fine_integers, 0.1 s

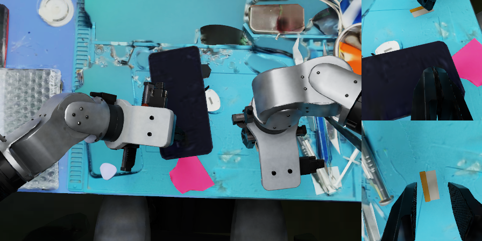R 166 -106 28, -27 -1 -96, -12 99 2, 31. L 173 15 38, -10 -76 -64, -99 13 1, 0. Camera 146 1 715, 7 2 -100, 0 -100 -2
16602,-10640,2766,1815,-28670,-79,3105,17281,1526,3835,15804,-17818,7231,0

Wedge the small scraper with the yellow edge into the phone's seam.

16393,-10503,2991,2969,-28834,-23,3200,17282,1527,3852,15798,-17807,7244,0
